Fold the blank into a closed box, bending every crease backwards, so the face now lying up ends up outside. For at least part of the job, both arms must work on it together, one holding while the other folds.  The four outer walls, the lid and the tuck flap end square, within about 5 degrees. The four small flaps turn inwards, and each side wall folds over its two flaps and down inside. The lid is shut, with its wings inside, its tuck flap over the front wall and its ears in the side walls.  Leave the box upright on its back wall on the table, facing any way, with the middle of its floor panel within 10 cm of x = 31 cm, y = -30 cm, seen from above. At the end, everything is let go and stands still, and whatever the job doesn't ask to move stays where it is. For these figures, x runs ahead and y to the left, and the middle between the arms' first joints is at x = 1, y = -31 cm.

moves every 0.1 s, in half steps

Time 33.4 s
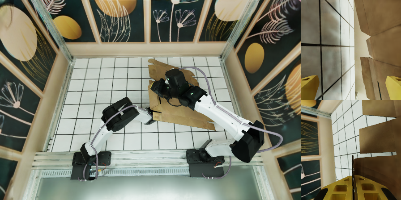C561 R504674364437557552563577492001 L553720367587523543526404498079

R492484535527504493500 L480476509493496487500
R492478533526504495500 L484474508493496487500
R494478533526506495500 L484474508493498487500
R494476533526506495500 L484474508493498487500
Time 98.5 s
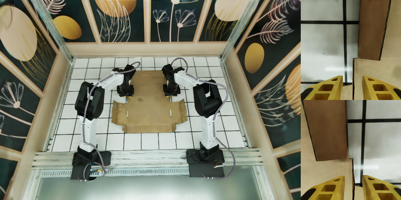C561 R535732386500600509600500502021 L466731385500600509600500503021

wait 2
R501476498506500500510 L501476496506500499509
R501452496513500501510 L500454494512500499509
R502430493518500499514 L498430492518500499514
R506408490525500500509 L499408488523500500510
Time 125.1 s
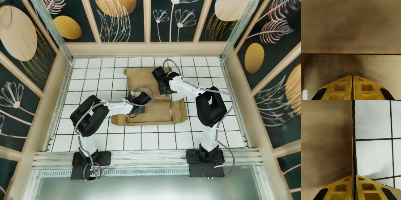C561 R532717389519588543598480498004 L482737368498588548600501504000

R501500504500500500514 L500508494
R499498502500500500509 L500506494
L500506494
L499506494
L500506494
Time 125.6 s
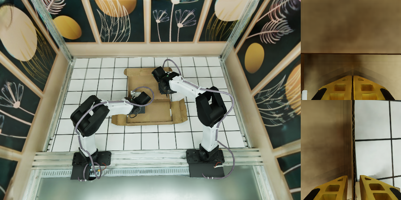C561 R532717389520588544598479498014 L482737368498588548600501504000

R499500502500500500515 L500506494
R499500502500500500515 L500506494
R499500502500500500508 L500506494
L500506494
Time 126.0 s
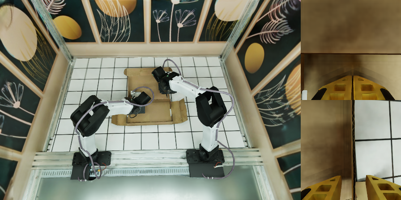C561 R532717389520588544598479498029 L482737368498588548600501504000

L500506494
L500506494
R494484493 L497480488
R492468485 L496456485
R492456475 L495430479
R493448465 L494406477
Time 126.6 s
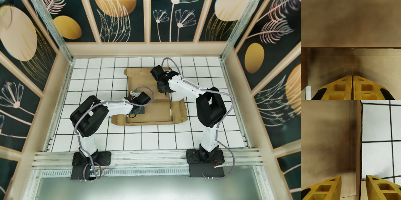C561 R529713389518587545598481498029 L480737366496589545600503504000

R498444461 L497382482
R500444459 L506366490504500493500
R522466451496502507500 L485378483506500492510
R543490443494500516500 L456398472505500495510
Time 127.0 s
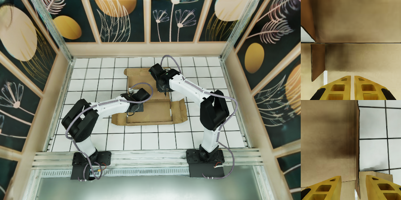C561 R528705384516587547598483499029 L479724364497589545600502504005

R558508436490498525500 L428416461503500495508
R538518455489498523500 L440440466
R528524464493494529500 L436446469500500500510
R521530462491490531500 L436446469502502500510
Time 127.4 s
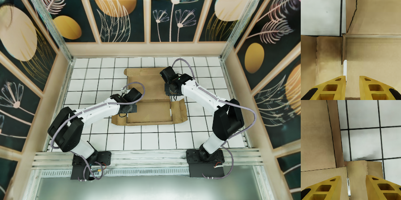C561 R537705377508589545600493496029 L470719359497589545600501505016

R532534446491488535500 L420442463502504500506
R518518464495490530500 L439444470
R517516461497488536500 L453456477502504485500
R521524453496484540500 L459470477499506473500
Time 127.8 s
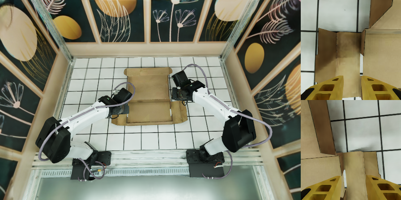C561 R544706371496590544600507496029 L460715355498590544600499506019

R524528450493486537500 L462474481499506473500
R528524447494484541500 L474464488506508466507
R522520447497480546500 L483462492508510459507
R516524448496480542500 L485466491509510463500
